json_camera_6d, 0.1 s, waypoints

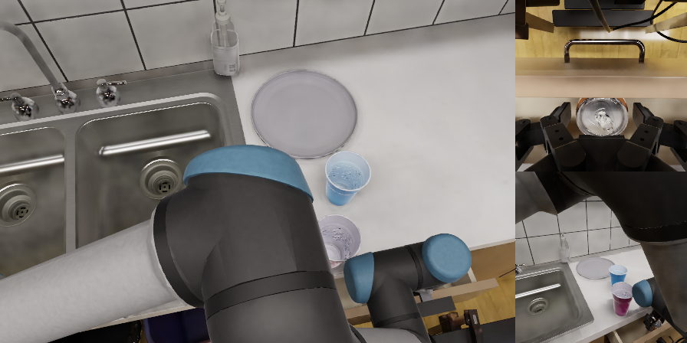R 300 254 953, -1 41 91, -98 18 -10, 72. Camera 890, 0 -47 -88
{"arm": {"position": [0.300, 0.254, 0.953], "rotation": [0.201, 0.895, -0.398, -0.980, 0.177, -0.096], "gripper": 0.072}}

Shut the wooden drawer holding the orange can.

{"arm": {"position": [0.300, 0.251, 0.949], "rotation": [0.200, 0.897, -0.394, -0.980, 0.174, -0.101], "gripper": 0.072}}
